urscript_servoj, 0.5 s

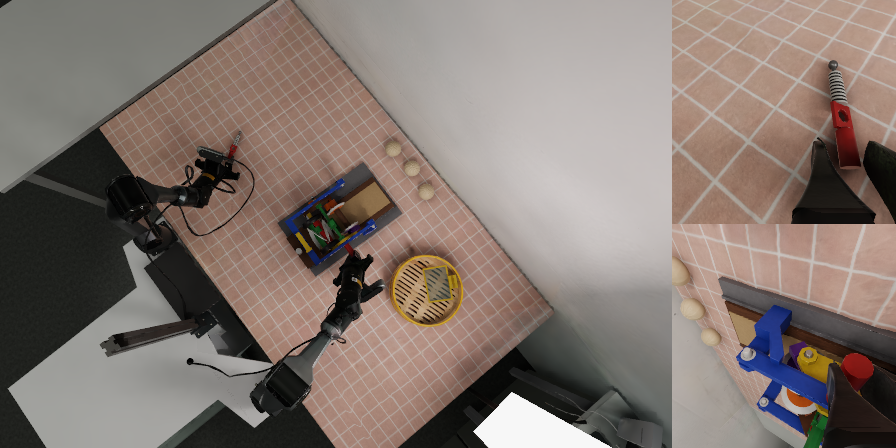R joints 10 108 -68 49 29 58, 442 -143 93, 46 45 -76, -87 5 -50, 18. L joints -5 101 -23 -51 -38 20, 325 377 22, 63 44 -64, 53 -84 -5, 31. Camera 341 -178 1400, 9 11 -99, 78 -63 0
servoj([0.1826, 1.8781, -1.1913, 0.8516, 0.5008, 1.0088]) # right
rq_move(210) # right
servoj([-0.0866, 1.7562, -0.3991, -0.8968, -0.6706, 0.3455]) # left
rq_move(175) # left

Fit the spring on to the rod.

rq_move(255) # right
servoj([-0.0692, 1.7997, -0.4257, -0.8374, -0.6818, 0.3001]) # left
rq_move(176) # left
